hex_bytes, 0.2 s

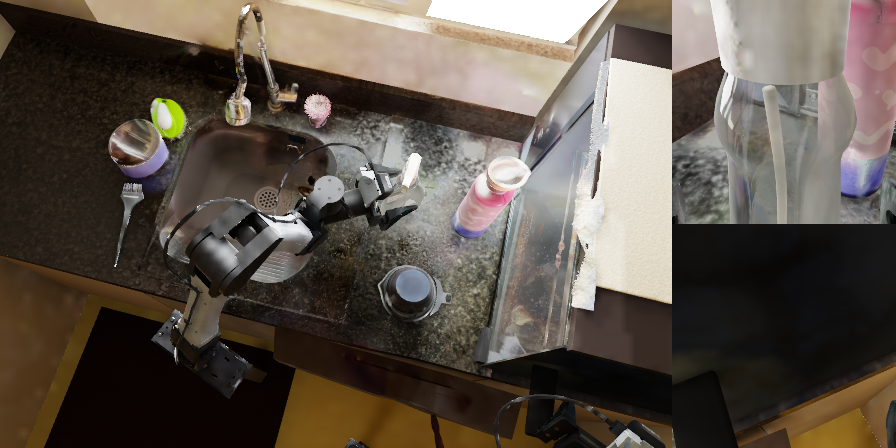R 389 820 -32, 46 57 68, 81 4 -59, 98. L 142 987 420, 95 7 30, 31 -1 -95, 83. Camera 1118, 0 94 33, 100 0 0

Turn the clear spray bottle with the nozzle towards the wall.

8008008008008008000007F68038038037F87F431C
